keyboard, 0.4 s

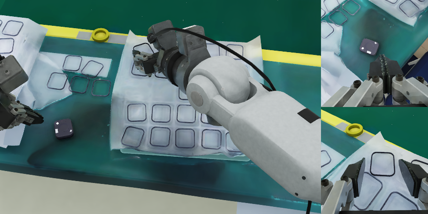R -31 779 765, -39 53 76, 89 0 46, 49. L -207 713 536, 43 84 34, 62 0 -79, 0. Camera 797, 0 78 62, 100 0 0

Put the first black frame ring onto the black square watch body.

R> a1 f8 s1 x1
